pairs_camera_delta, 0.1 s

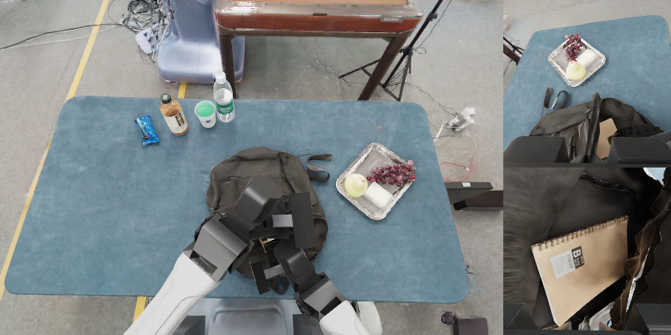R 115 189 759, -23 -26 94, -24 -92 -31, 32. L 74 110 619, 71 0 70, 11 99 -12, 8. Camera 878, 0 -38 -92

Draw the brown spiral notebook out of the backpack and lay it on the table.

R: position x=+10 y=+28 z=+34 rotation rx=-3.4 ry=+3.3 rz=+2.4 grip=+3 | L: position x=+0 y=+0 z=+0 grip=-5
